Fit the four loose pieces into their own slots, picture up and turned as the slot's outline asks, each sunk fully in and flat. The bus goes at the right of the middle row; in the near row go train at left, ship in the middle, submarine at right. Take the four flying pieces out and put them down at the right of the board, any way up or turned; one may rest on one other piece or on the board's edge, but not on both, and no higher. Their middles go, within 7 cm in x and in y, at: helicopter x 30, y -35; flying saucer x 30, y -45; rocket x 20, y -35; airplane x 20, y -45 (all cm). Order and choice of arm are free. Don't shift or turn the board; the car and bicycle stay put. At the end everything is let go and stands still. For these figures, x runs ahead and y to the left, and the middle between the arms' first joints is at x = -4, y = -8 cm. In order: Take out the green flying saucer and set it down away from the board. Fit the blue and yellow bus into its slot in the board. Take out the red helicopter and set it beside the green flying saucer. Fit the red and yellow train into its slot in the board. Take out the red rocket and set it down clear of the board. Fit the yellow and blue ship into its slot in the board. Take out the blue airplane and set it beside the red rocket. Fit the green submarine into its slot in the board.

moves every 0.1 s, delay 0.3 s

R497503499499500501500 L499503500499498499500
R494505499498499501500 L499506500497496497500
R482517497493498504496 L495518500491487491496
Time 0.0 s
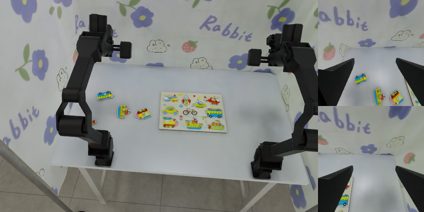C552 R608655432506566575600500493086 L453651444506565576600501491086

R472527495489498506500 L493528500487479486500
R459540492484497508488 L490541500482467482489
R452546491482497508495 L488549500480460480494
R449550491480498506483 L487552500480455481484
R449549490480498504493 L487551500482454483492
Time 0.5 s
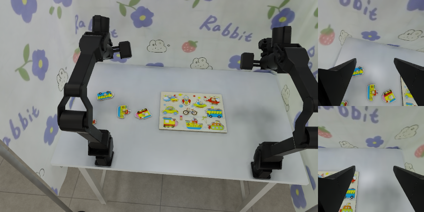C552 R597665430498576565600506495078 L450662444498577564597485521077

R449549490480499502481 L487551500484452487482
R448548490480499500500 L487551500484450490494
R449547490481500497482 L487550500486449495483
R449547491483500495500 L488550499487449498500
R457541492486500495487 L490543500490457501488
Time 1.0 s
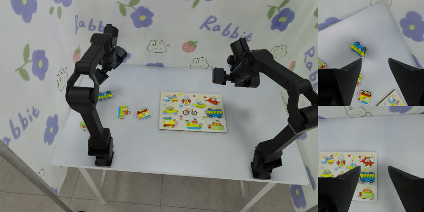C552 R571690425491594534599511495040 L444689444481594527543484589040

R464533494488500495500 L492535500492464502500
R479519497493501496495 L494521500495479502495
R488509498497501498506 L497511500497489501504
R496503500 L499503501500497501500
hold
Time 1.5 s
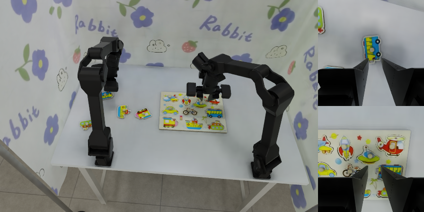C552 R551708420500599511600501494034 L439708443472596493474499597033

hold
hold
hold
R500503503 L498503499
R500505506 L495505498
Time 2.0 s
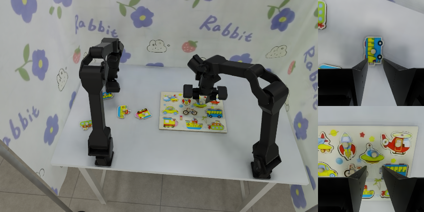C552 R551709420500599511600500493030 L439709443471595492473500596029

R501510511 L492510497
R500513513 L491513496
R500515510 L492515496
R500515507 L494515497
R500512504500499500494 L497512499500500500495
R500509501499499500494 L499509500499500500495
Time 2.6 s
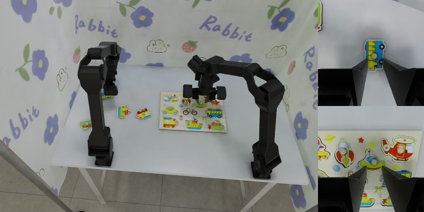C552 R551714425500599511600500492030 L436714441471595492473500596029

R500504500500500500473 L500504500500500500473
R500502500500500500481 L500502500500500500480
R500500500500500500489 L500501500500500500489
R500500500500500500491 L500501500500500500491
R500500500500500500491 L500500500500500500491
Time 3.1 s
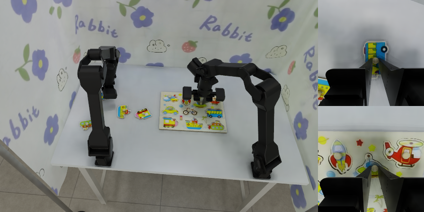C552 R551718426500599511600500493010 L435718441471595492473500596009

R500501500500500500491 L500501500500500500491
R500495500 L500495499
R500490500 L500489499
R501482500 L503480499500502500491
R503477500 L506474499500504500491
R513481501 L520479496500515500491
R521488501 L533486494500525500491
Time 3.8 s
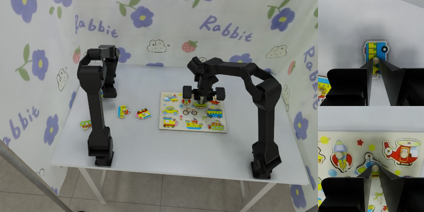C552 R551715425501599510600500493010 L435714441471595493473499596009

R532496500 L550495491500538500491
R538499499 L559498489501545500491
R542501500 L564499487501549501491
R542500501 L565499487501549501491
R543500501 L566499487501550501491
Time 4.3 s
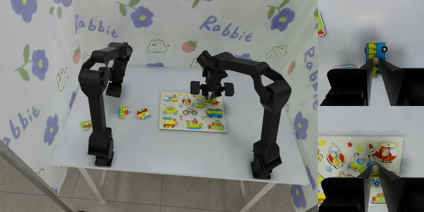C552 R563709425501599510600500492010 L454708437471596507523500597009

R542499500 L566499487500550501491
R542499500 L566498487500550500491
R542500501500500499491 L566498487501549500491
R542500501 L566498486501550500491
R542499500 L567498486501550500491
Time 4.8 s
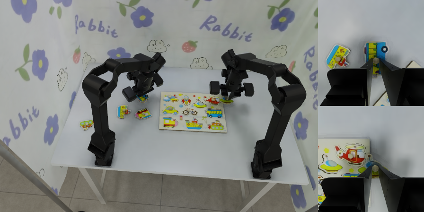C552 R582709425500599510600500492010 L483708431484595525585501552009

R542499500 L566497486501550500491
R542500500 L566497486502550500491
R542500501 L566497485501549500491
R542500501501500499491 L566498485501549500491
R539503500 L566498485501550500491
